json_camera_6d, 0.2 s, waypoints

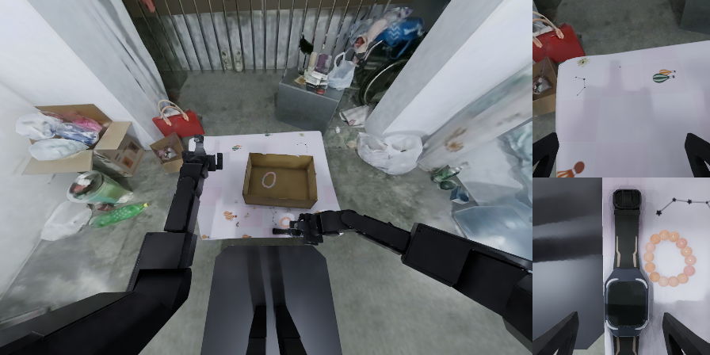R 140 224 620, -41 45 79, 1 -87 49, 66. L -252 -96 636, -10 -46 88, 99 5 14, 99. Base. Camera 688, 0 -50 -87
{"right": {"position": [0.140, 0.224, 0.620], "rotation": [-0.912, -0.210, -0.353, 0.009, -0.869, 0.495], "gripper": 0.066}, "left": {"position": [-0.252, -0.096, 0.636], "rotation": [0.105, -0.885, -0.454, 0.990, 0.048, 0.135], "gripper": 0.099}, "base": [0.000, 0.000, 0.000]}

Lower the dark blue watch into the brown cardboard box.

{"right": {"position": [0.138, 0.228, 0.628], "rotation": [-0.912, -0.211, -0.351, 0.009, -0.868, 0.496], "gripper": 0.066}, "left": {"position": [-0.252, -0.096, 0.636], "rotation": [0.104, -0.886, -0.452, 0.990, 0.047, 0.135], "gripper": 0.099}, "base": [0.000, 0.000, 0.000]}
